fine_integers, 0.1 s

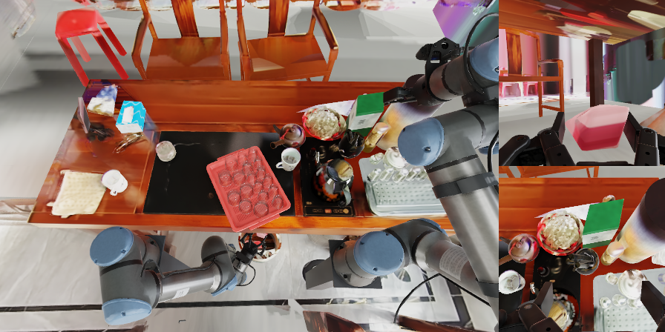R 374 -439 1175, 49 0 -87, 2 -100 0, 87. L 203 -60 343, 82 -53 23, -54 -84 -1, 63. Camera -148 -35 1745, 48 3 -88, 3 -100 -2
37364,-43927,117486,-30406,-275,-7872,8699,20270,-6007,34322,16470,-4966,20831,6254

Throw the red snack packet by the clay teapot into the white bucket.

37365,-43927,117487,-30406,-275,-7872,8703,20274,-6021,34335,16485,-4950,20823,8713
